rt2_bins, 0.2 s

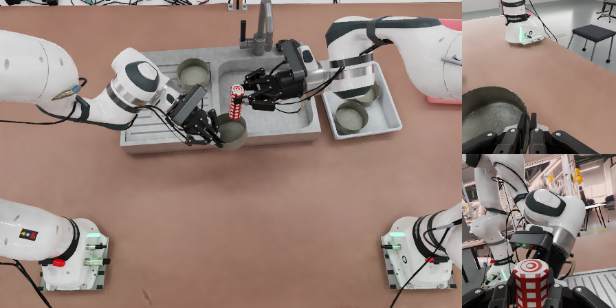R 348 23 321, -18 98 -6, 97 17 -20, 38. L 265 73 191, -48 -71 -52, -83 56 0, 9. Camera -99 33 1037, 36 1 -93, 0 -100 -1

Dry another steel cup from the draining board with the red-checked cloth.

0 128 128 128 128 128 128 255 128 128 128 128 128 128 255
